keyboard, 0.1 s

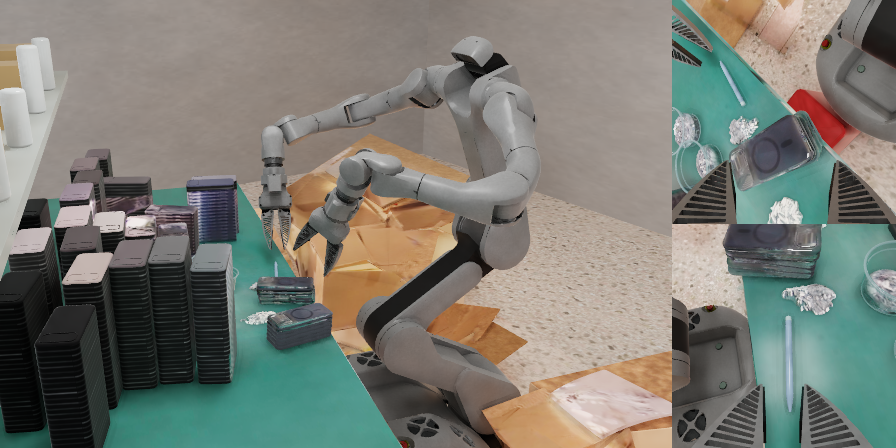R -178 790 1978, 6 87 -49, -99 1 -10, 34. L -63 718 1697, -37 85 37, 75 51 -43, 96. Camera 855, 0 34 94, 100 0 0

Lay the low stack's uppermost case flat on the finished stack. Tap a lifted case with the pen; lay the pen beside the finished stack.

R> a2 f1 z2 L> a6 f2 w2 k3 e3
